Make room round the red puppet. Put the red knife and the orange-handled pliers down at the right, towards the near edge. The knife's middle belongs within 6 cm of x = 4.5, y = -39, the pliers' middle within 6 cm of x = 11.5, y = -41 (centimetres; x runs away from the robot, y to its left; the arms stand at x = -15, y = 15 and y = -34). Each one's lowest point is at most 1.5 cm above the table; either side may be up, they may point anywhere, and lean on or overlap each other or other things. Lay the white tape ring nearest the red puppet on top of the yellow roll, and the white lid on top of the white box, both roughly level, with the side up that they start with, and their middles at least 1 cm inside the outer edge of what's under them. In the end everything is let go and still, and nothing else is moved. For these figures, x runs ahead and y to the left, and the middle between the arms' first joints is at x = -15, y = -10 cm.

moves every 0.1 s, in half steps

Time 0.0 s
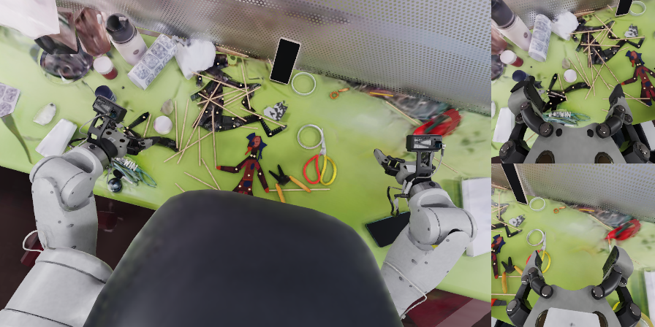C579 R603695301501557582600498501121e567690185 L427694317537561570587503452121e407679198

R474510486497488497460
R447520472492474494460
R456520474492478494460
R458520474492480494468
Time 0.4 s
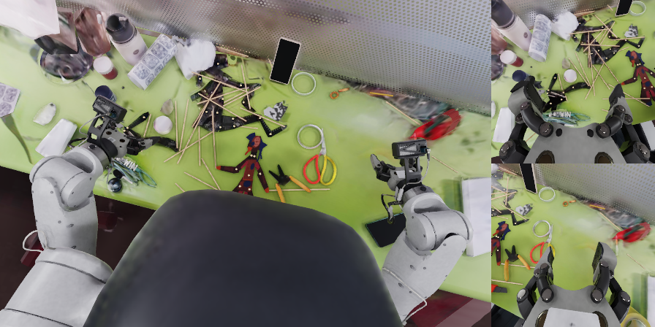C579 R595697297491560580599495514073e568689180 L427694317537561570587503452121e407679198

R444524469492474492480
R454522475494478493492
R454522473492478494500
R444522469492472492500
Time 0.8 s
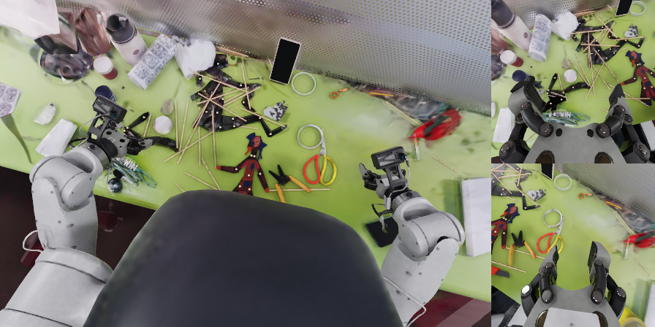C579 R586701292483563576596492529059e569688176 L427694317537561570587503452121e407679198

R454520473492476494500
R454522473492478494500e529480470
R444524469492474492500e535476468
R453520471492476494500
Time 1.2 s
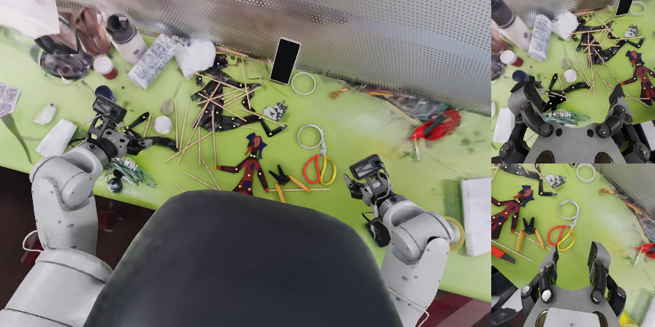C579 R574705286472568567587489547059e574684170 L427694317537561570587503452121e407679198

R454520473492476494500
R444524469492472492500
R452520473494478493500e537476482
R454520473494478493500e545470484
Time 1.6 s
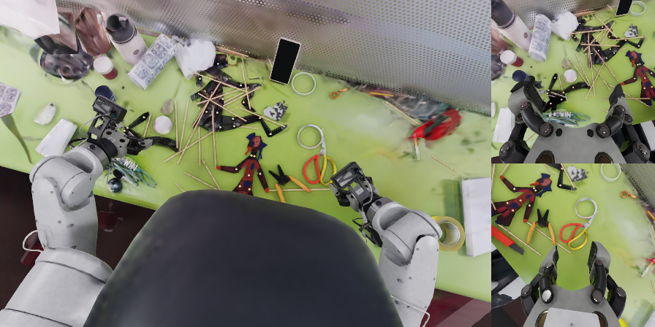C579 R564709281464572559578488561059e578681167 L427694317537561570587503452121e407679198

R448526466491472490500
R456520472492476492500
R454520473492476494500e538478503
R444522469492472492500e546474509
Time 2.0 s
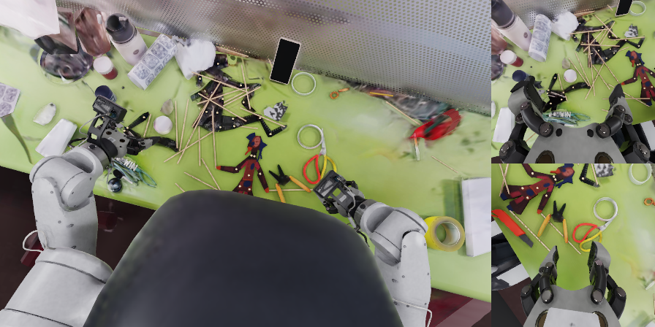C579 R554713275458577548565488575059e585677167 L427694317537561570587503452121e407679198

R456518472494476491500
R456518474494476493500
R447522470492472492500e535484522
R455518477494478493500e539480523
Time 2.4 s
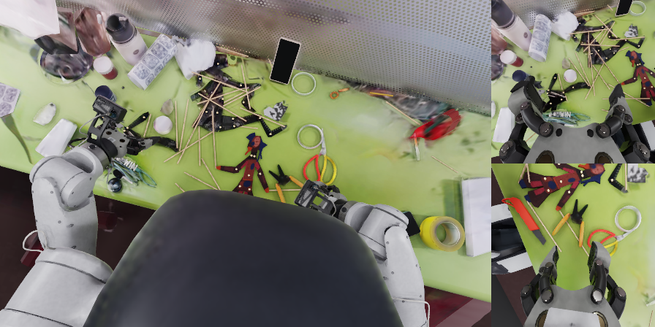C579 R544718270455581537551490585059e591675170 L427694317537561570587503452121e407679198

R457516476494476493500
R449522470492472492500
R455516477494478493500
R453516477495478495500e520494536
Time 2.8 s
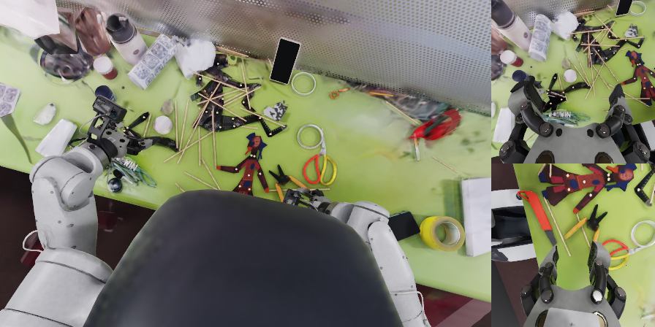C579 R535721264453585525536492593059e593674175 L427694317537561570587503452121e407679198

R443520471494472493500e522494546
R459518476494476493500
R459516478494478493500
R455518477494476493500e504504547
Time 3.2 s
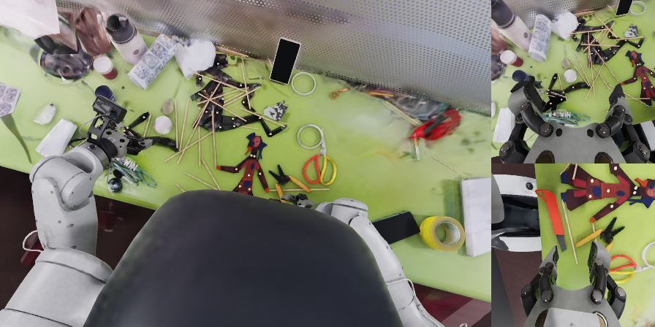C579 R527725259455588515521495598059e595674182 L427694317537561570587503452121e407679198

R449516478495476495500e509500549
R477510490499486496500
R482508492499490496500
R479508489497490497500e509494533
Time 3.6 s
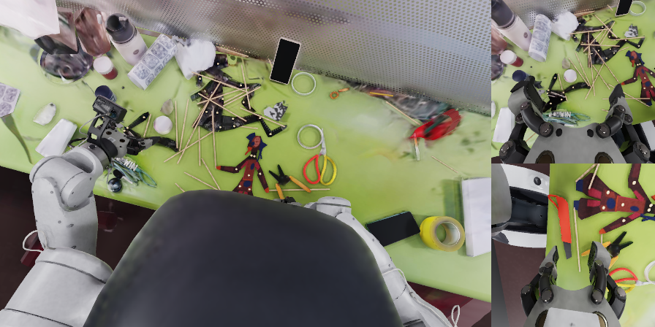C579 R519727255455589506509497600059e596675189 L427694317537561570587503452121e407679198

R475506490496490499500e512490540
R488506493499490496500
R490508494499492496500
R488506495499494498500e507492527
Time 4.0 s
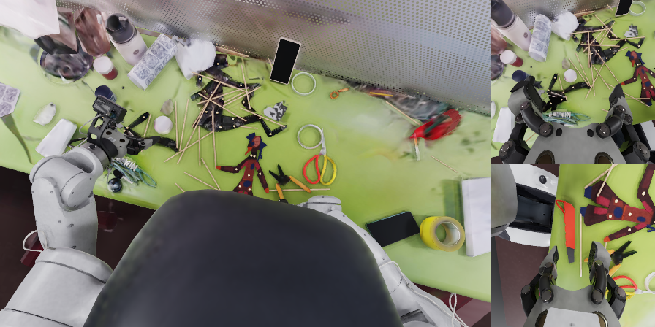C579 R516729254457590503503499600059e597674194 L427694317537561570587503452121e407679198

R486504495498494499500e512486532
R493506496499492496500
R493506496499494496500
R493502498
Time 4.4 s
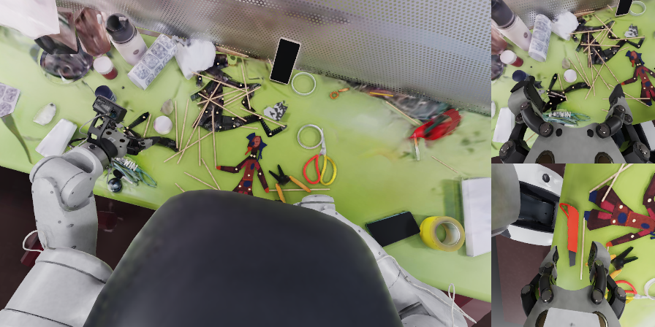C579 R513730252458591499499500600059e598673198 L427694317537561570587503452121e407679198

Re505492513
Re507492511
R504502501
hold
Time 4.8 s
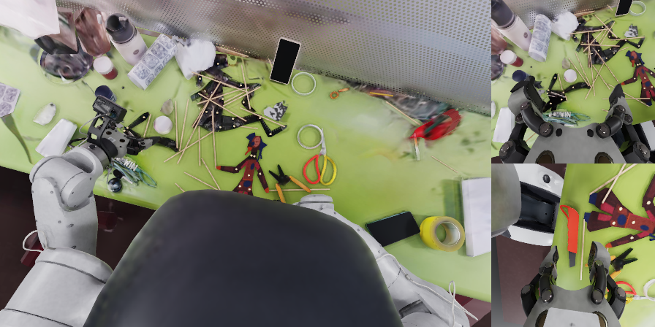C579 R513729252458591499498500600059e598672200 L427694317537561570587503452121e407679198

hold
R503526495
R506552490
R496558486
R485552489
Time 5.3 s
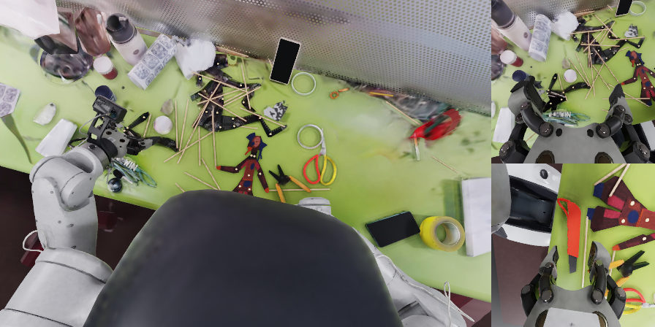C579 R513738252458591500499499600059e597674198 L427694317537561570587503452121e407679198

R480532495e492506510
R486520495e500500515
R497510503500500500473
R501506502500500500473
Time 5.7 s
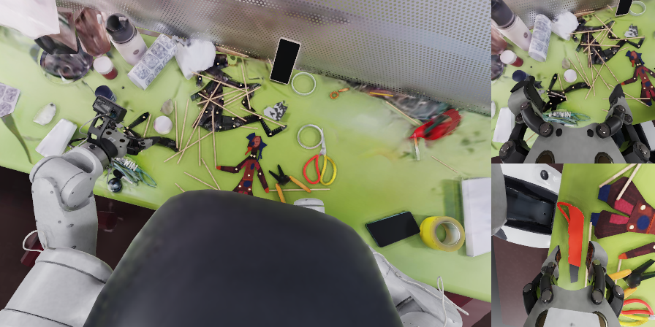C579 R511742251458591499499500600043e596674199 L427694317537561570587503452121e407679198

R498500501500500500473
R498500501500500500487
R498500501500500500471
R499500502500500500475e507490513
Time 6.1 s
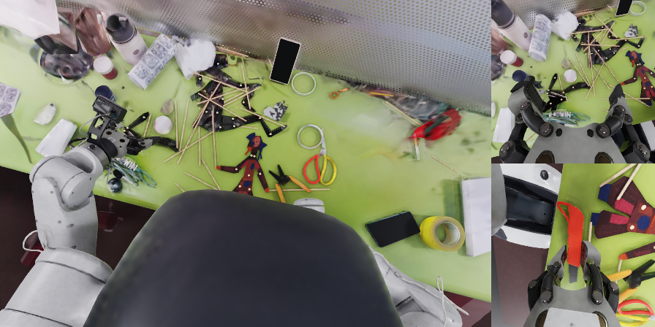C579 R511742251458591499499500600026e596674199 L427694317537561570587503452121e407679198

R499480502500500500476e512486515
R502460501502498499476
R518428499
R536408497
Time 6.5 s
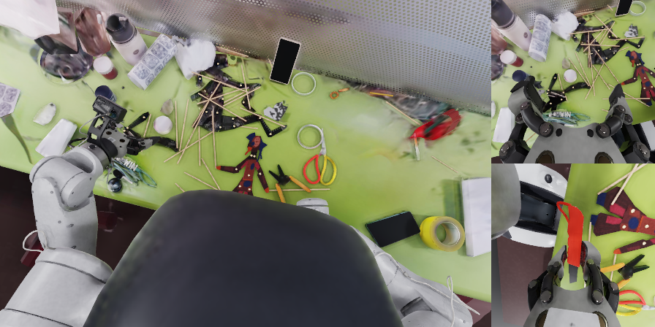C579 R511735250457590498498501600026e599671201 L427694317537561570587503452121e407679198

R532440502
R514480505
hold
hold
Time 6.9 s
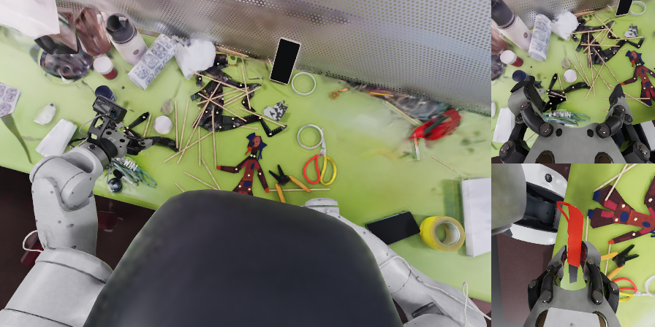C579 R515727250457590499498500600026e603667200 L427694317537561570587503452121e407679198

hold
R529500492500506500490
R558502485500510500490
R572506481499512498490
R574508481499512496490
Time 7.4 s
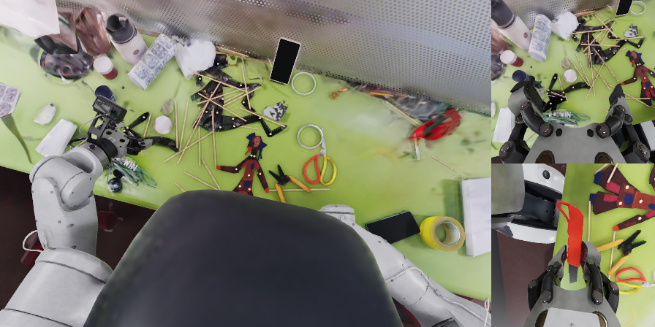C579 R523727248457590502503499600026e608661194 L427694317537561570587503452121e407679198

R575506478499512498490
R579506477499514498490
R558506483497510497490
R558506483497508497490
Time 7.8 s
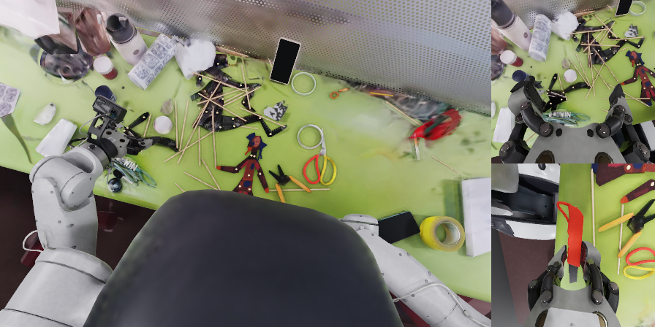C579 R536728245458591505511500599026e614649186 L427694317537561570587503452121e407679198

R563504482500510500490
R581508477499512496490
R559506481497508497490
R558506483499510498490
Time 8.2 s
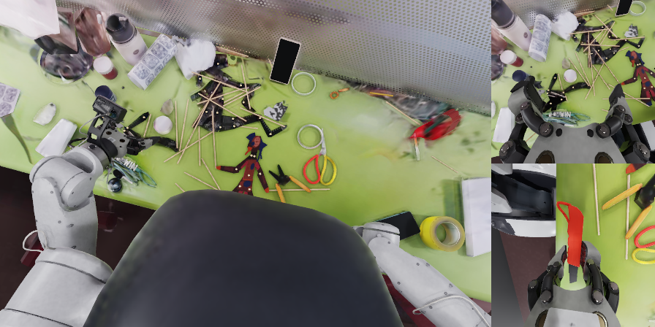C579 R548729241458590508518500598026e618635180 L427694317537561570587503452121e407679198

R564506483500512500490
R583512476497512497490
R558510483497508497490
R555518482499510496490
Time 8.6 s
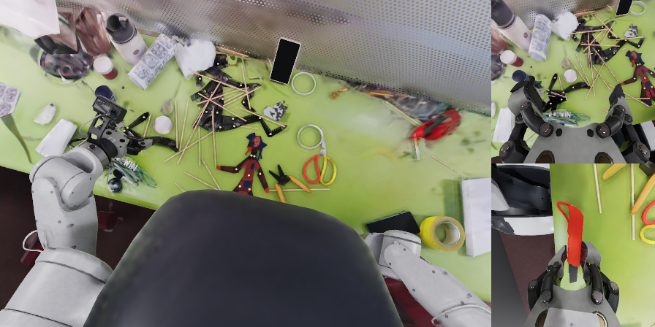C579 R560730239459590511525499597026e618625178 L427694317537561570587503452121e407679198

R551524483500510500490
R559528479497510497490
R546522486498508499490
R527512491
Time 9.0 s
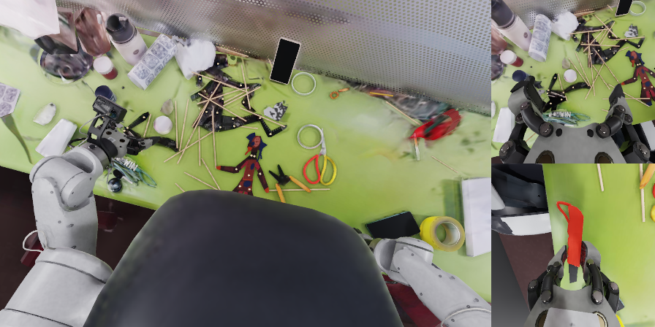C579 R568734236459590513531500595026e618621177 L427694317537561570587503452121e407679198

R515516494
R507522494
R503524495500502500490
R501520498
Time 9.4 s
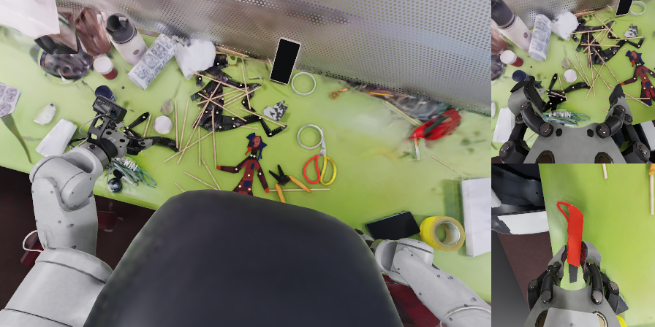C579 R570738235460591514532499595026e618623177 L427694317537561570587503452121e407679198

R501516498
R502516499
R501516498
R499512498
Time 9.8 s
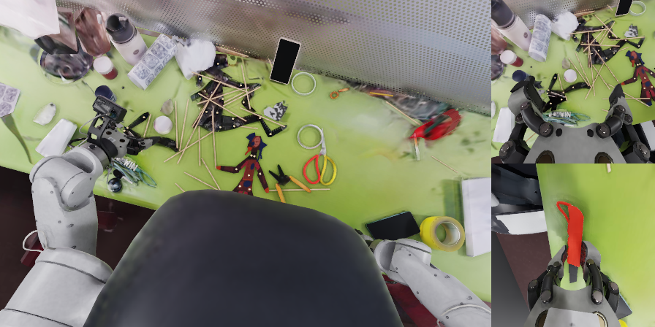C579 R571741235460591514532499595026e618625177 L427694317537561570587503452121e407679198

R499508498498502501522
R498506501498502501522
R498504501500500500519
hold
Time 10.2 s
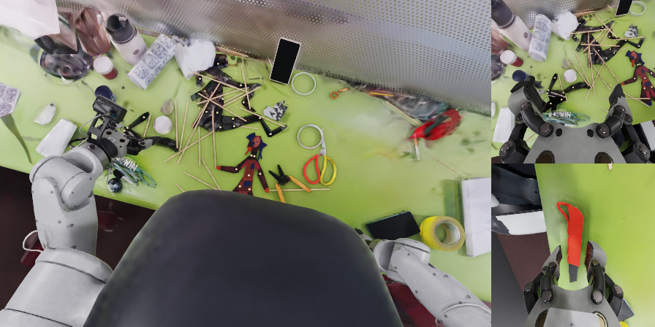C579 R571742235461591514532500595046e618625177 L427694317537561570587503452121e407679198

hold
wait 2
R493466504501506502500
R486432510500512500500
R474434525499520498500
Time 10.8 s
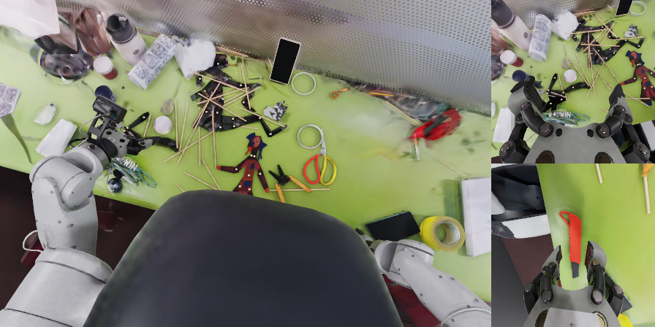C579 R569734237461591516539501592046e618621177 L427694317537561570587503452121e407679198

R461454539501528498500
R462472530502522499500
R455484532501522502500
R449492542501528502500
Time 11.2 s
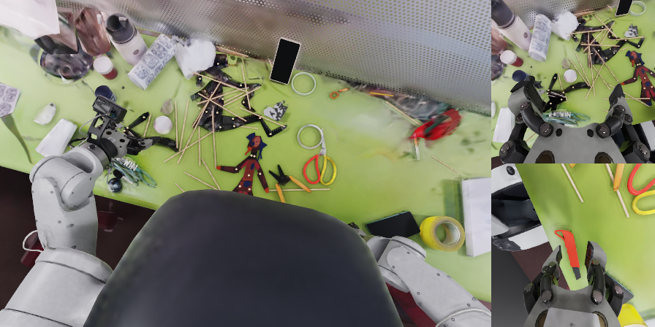C579 R562730243466591523556500583046e618623177 L427694317537561570587503452121e407679198

R448492538503520503500
R448494538502522501500
R445498543501530502500
R445496535501522504500
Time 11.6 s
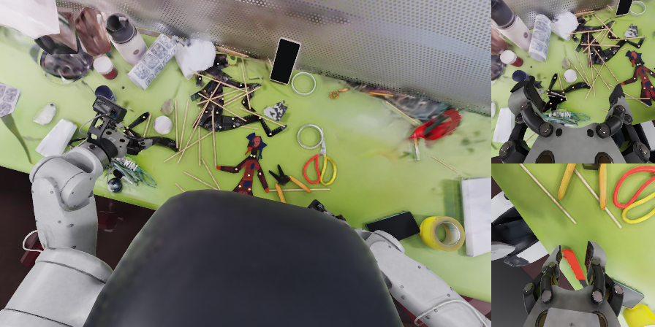C579 R553730251471591529571500571046e617636180 L427694317537561570587503452121e407679198

R446498537501522504500
R444500546501528502500
R446496537501520504500
R446496537503520503500
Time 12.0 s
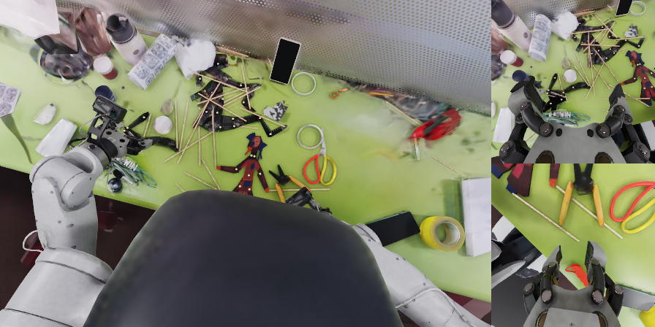C579 R544730258477591534582499557046e613650184 L427694317537561570587503452121e407679198

R452500537502524501500e460582523
R447498534501522504500e457580524
R466500519499514504500
R471500516501510502500
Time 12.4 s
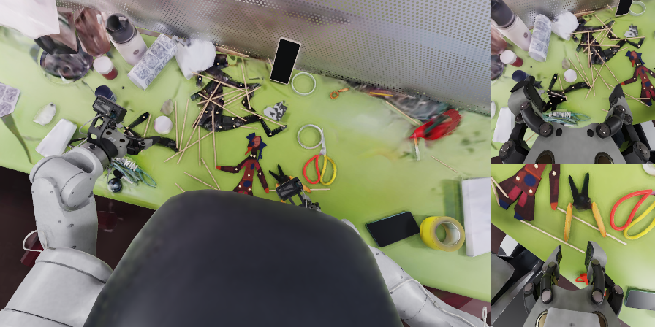C579 R537730263480591537588500547046e608661188 L427694317537561570587503452121e407679198

R480502518500512500500
R473500517501510502500
R479498516500508500500
R483498513500506500500
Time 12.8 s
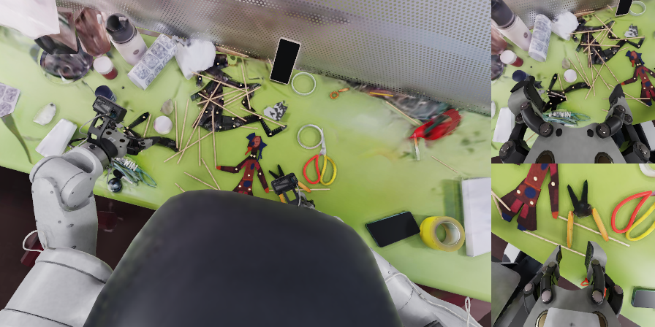C579 R533730266484591539592500540046e604667191 L427694317537561570587503452121e407679198

R485498512501506502500
R488500509500506500500
R488500509500506500500
R486500510500506500500
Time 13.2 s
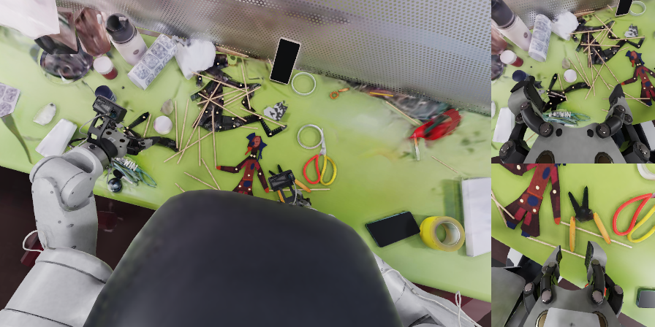C579 R531730268486591540594500535046e601670193 L427694317537561570587503452121e407679198

R494500508
R497500503
hold
hold
R494526508500498500500
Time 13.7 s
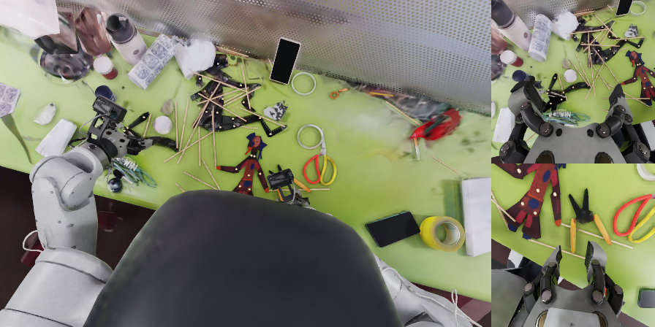C579 R530731269486591540594500534046e599672194 L427694317537561570587503452121e407679198

R488550516500496500500
R488556516
R489548513
R492532510
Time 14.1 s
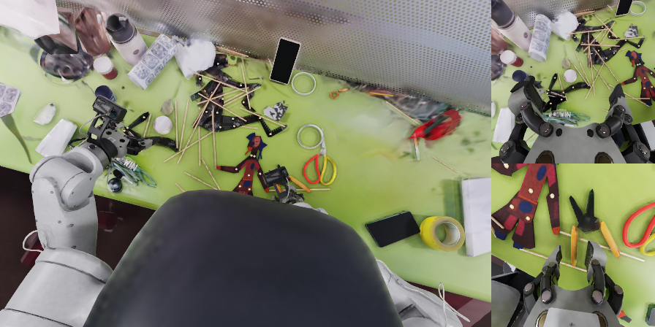C579 R528740272485591540593499536046e596675196 L427694317537561570587503452121e407679198

R496522507
R497510505
R498506501
R498502501500498500471
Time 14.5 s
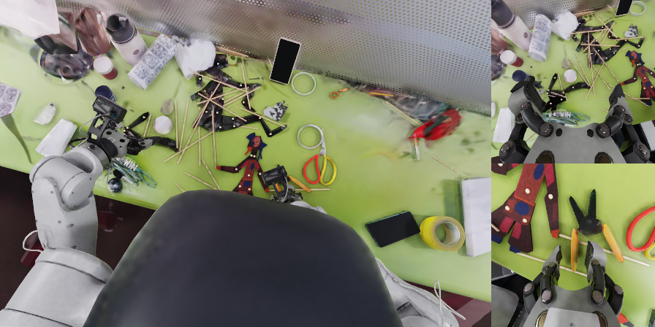C579 R527742273485591540593500536041e595676196 L427694317537561570587503452121e407679198

R500502500500498500471
R500502500500500500473
R500502500500500500488
R500500500498500501486
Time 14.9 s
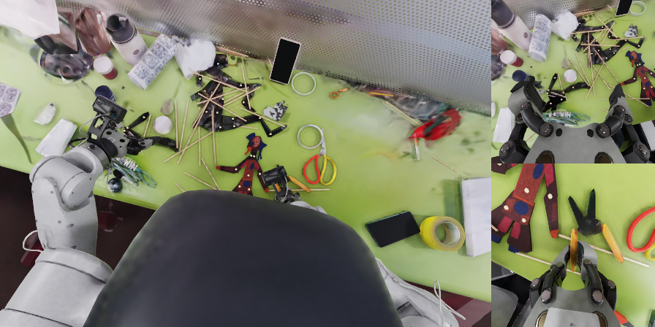C579 R527742273485591540593500536013e595676196 L427694317537561570587503452121e407679198

R500500500498500501488
R500480500500500500489
R500462500500500500489
R515428496
